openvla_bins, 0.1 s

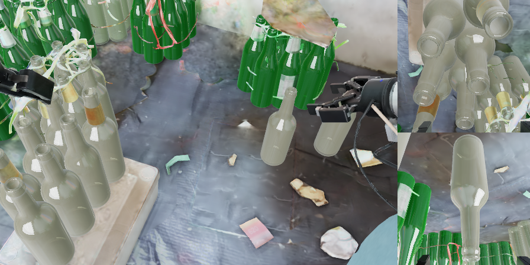R 267 -75 811, -59 -7 81, -71 53 -47, 87. L -284 -60 595, 7 18 98, -99 -11 9, 87. Camera 850, 2 -64 -77

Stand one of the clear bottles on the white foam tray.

128 128 128 128 128 128 254 128 128 128 128 128 128 253
